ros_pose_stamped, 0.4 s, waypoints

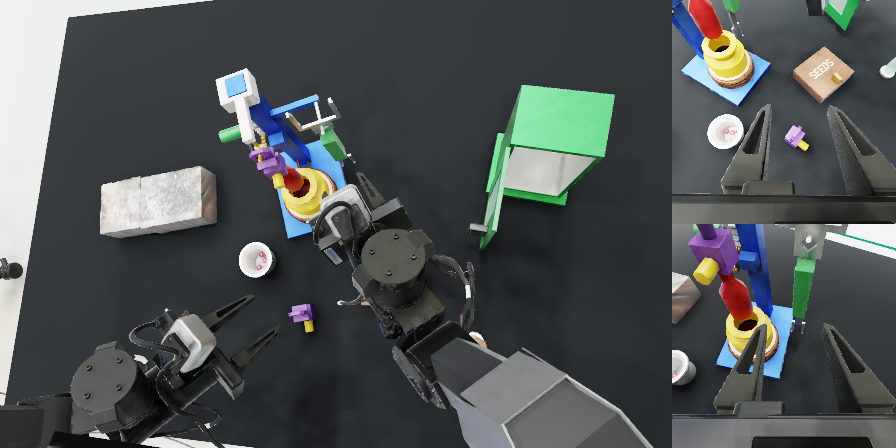R 442 -65 164, 82 45 -34, 49 -87 1, 44. L 277 35 170, 63 -57 -53, -67 -74 0, 44. Camera 302 -190 703, 17 24 -96, 5 -97 -23
right_pose: {position: {x: 0.4421, y: -0.0653, z: 0.1636}, orientation: {x: -0.793, y: -0.207, z: -0.555, w: 0.141}}
right_gripper: {position: 0.0437}
left_pose: {position: {x: 0.2775, y: 0.0352, z: 0.1700}, orientation: {x: 0.816, y: -0.314, z: 0.452, w: 0.175}}
left_gripper: {position: 0.0441}

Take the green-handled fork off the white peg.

right_pose: {position: {x: 0.4868, y: -0.0556, z: 0.1578}, orientation: {x: -0.785, y: -0.204, z: -0.568, w: 0.143}}
right_gripper: {position: 0.0450}
left_pose: {position: {x: 0.2776, y: 0.0352, z: 0.1699}, orientation: {x: 0.816, y: -0.314, z: 0.453, w: 0.176}}
left_gripper: {position: 0.0454}
